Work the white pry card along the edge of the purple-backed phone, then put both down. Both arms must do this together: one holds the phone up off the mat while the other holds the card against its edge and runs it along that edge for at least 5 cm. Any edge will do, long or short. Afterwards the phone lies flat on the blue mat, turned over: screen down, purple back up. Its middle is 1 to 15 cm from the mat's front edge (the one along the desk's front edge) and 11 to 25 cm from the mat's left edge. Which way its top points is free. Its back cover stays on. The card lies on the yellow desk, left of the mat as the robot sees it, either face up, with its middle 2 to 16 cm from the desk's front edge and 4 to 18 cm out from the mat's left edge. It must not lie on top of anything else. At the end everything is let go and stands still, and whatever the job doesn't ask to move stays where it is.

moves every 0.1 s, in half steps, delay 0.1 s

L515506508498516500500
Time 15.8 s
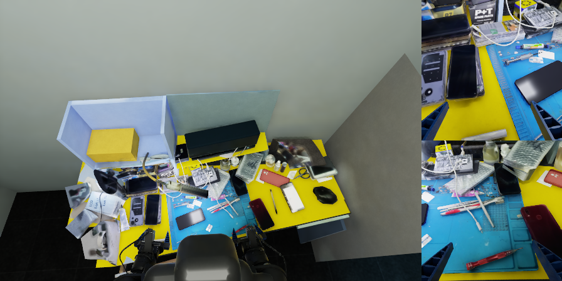C561 R542809305483560579598500521101e592739203 L434807299506558581600500493101e403741188

L531512517498532502500
L545518529499540504500
L554522532498540502500
L559522535500540502500
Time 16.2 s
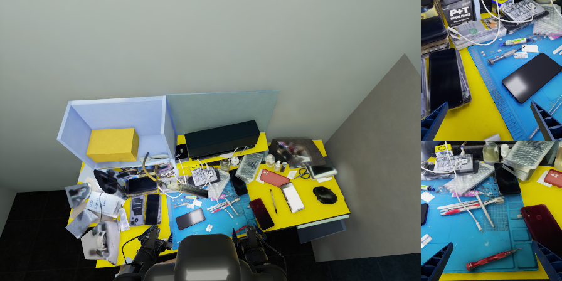C561 R542809305483560579598500521101e592739203 L441810303522560577596500472101e393741198

L559524535500540502500
L556526533498540502500
L554526533498540502500
L555526535500540502500
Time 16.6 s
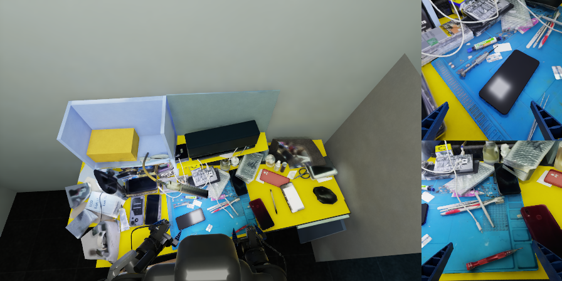C561 R542809305483560579598500521101e592739203 L453816309542561567584500447101e383742220

L555526535501540504500
L552530534499540504500
L550528532498538502500
L528518522500524502500
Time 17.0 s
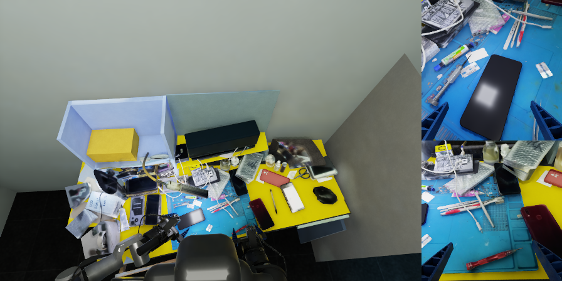C561 R542809305483560579598500521101e592739203 L464822314558562552567500425101e380741243

L521516517503520504500
L522522512500520502500
L525520518500520502500
L520518513500516502500
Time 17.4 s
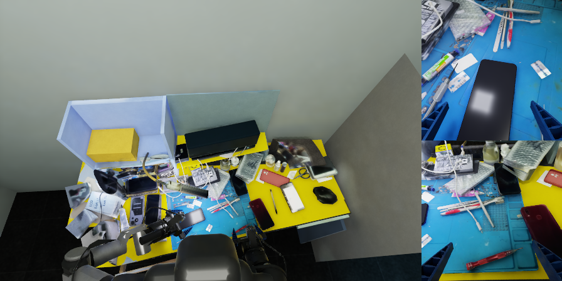C561 R542809305483560579598500521101e592739203 L469826318565563543555500416101e382739259

L513510508500510500500
L507510505500512500500
L507512503498514500500
L505510505500512502500
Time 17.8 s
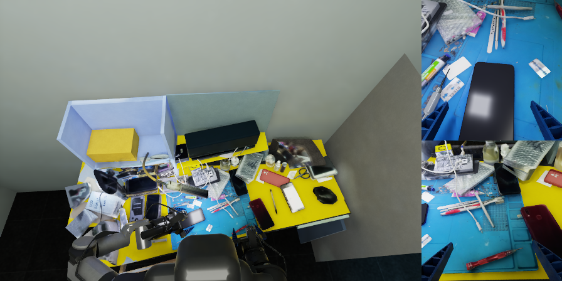C561 R542809305483560579598500521101e592739203 L471829319568563536547500412101e385737267

L507508505500510502500
L507508503500510500500
L505508503500510500500
L502510502500508502500
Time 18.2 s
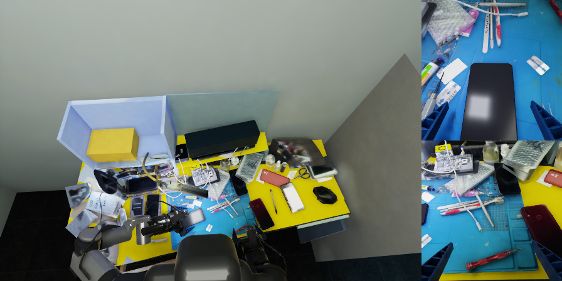C561 R542809305483560579598500521101e592739203 L472831319570564531540500408101e388735274

L504508501500506500500
L504502501
hold
hold
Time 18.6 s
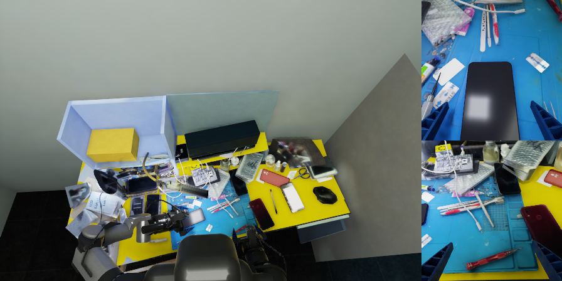C561 R542809305483560579598500521101e592739203 L473832320571564529537500407101e390734276

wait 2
L500506500500500500490
L500512500500500500490
L500516498500500500494
L500516498
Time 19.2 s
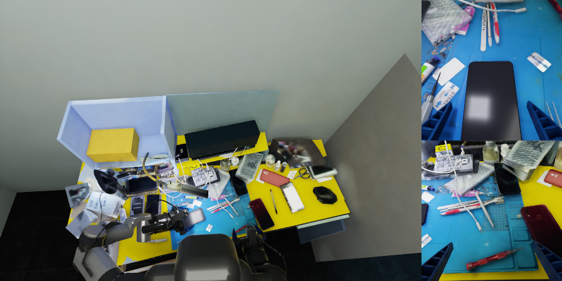C561 R542809305483560579598500521101e592739203 L473833320571564529537500407092e390735276

L500514498
L500510500
L500508500
L500510500
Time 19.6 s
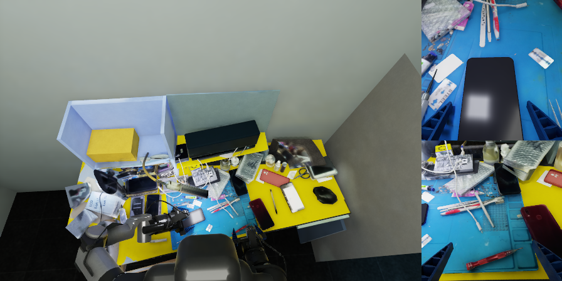C561 R542809305483560579598500521101e592739203 L473836320571564529537500407092e391737276

L500508498
L500508498
L500508498
L500504498500500500466
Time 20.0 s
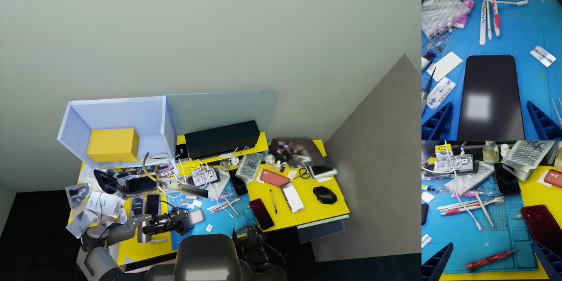C561 R542809305483560579598500521101e592739203 L473837320571564529537500407092e392738276

L500502498500500500466
L500502500500500502478
L500502500500500502485
L500502500500500500485
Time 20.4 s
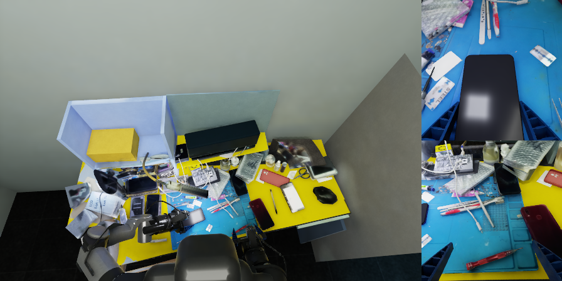C561 R542809305483560579598500521101e592739203 L473837320571564529537500407073e392738276

L500502498500500500485
L498502498
L498500498
L500500498
L500502498
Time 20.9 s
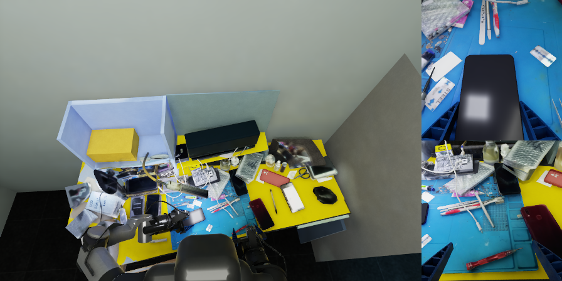C561 R542809305483560579598500521101e592739204 L473837320571564529537500407073e392738276

R496500501497500507500 L500490500
R492500501494502513500 L500476500
R491496506494500515500 L502466502
R493496505498500511500 L505472505
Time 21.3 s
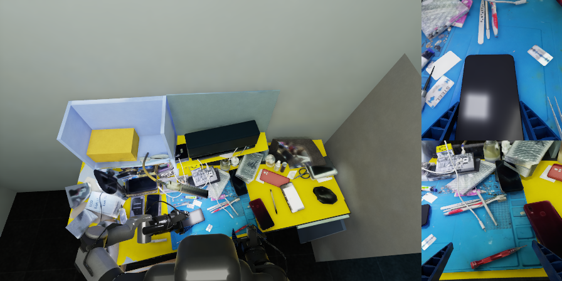C561 R541809304480561577598507520101e594738205 L472835319571565528537500407073e391737276

R489496508496500513500 L509476505492490487490
R479498508491502522500 L511474506486480476490
R478496512492502524500 L513472506483476472490
R476496512492502524500 L511472504481474473490
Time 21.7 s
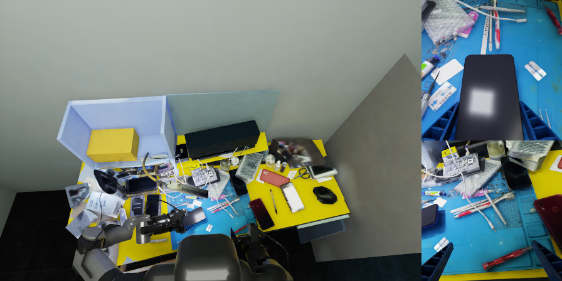C561 R538809305473562574596520518101e597737209 L474831319575559530544490411073e389736274

R477496510492502524500 L515472504483474472490
R477496510492500524500 L516474501483476472490
R477498510490500524500 L518476501481476471490
R480498512490502524500 L521478505483476470490
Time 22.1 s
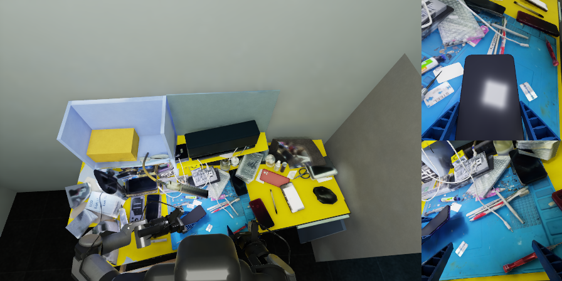C561 R533808306463561570591539514101e600737214 L476827319579550537556469423073e388740268

R477498510492502524500 L521482505483476472490
R477498508492502524500 L521482503483476472490
R477498506490502524500 L521482503483476472490
R477500506490500524500 L521484503481474471490
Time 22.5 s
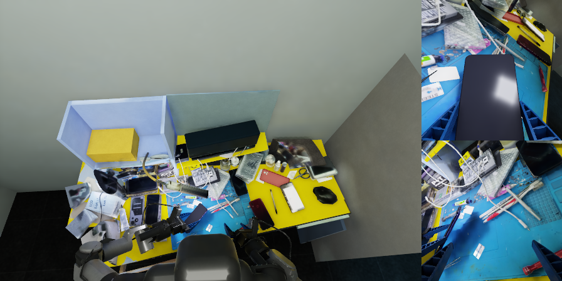C561 R527808308452558566581558508101e602738219 L480824319580539546560447440073e388746261

R477500506490500524500 L521478503483474470490
R477500508490502524500 L521474505483476470490
R475500506492502524500 L521470505483476470490
R475500506492502524500 L521470505483474470490
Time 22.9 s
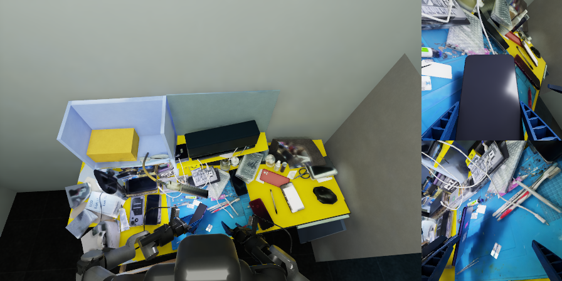C561 R523807309444554563571570504101e604738224 L483821319578532554558431456073e390751255

R476500504490502524500 L521474503483474470490
R475498506490502526500 L521476503483476472490
R476500504490502524500 L521476505483476472490
R476500504490502524500 L521476505483474470490
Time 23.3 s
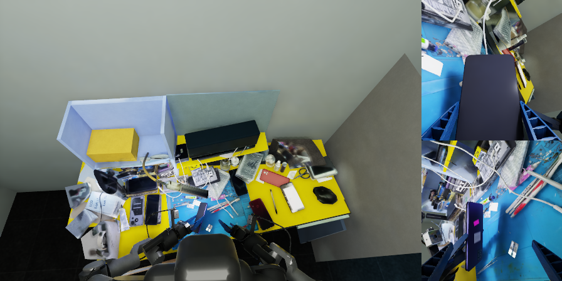C561 R517807310435546560555583496101e604740228 L487817319572524565548415478073e394758245

R476500504490500524500 L521480503483476472490
R476500504491500522500 L519482503486478474490
R484500503494500513500 L511486504491484481490
R486500502494502513500 L509486505491484483490
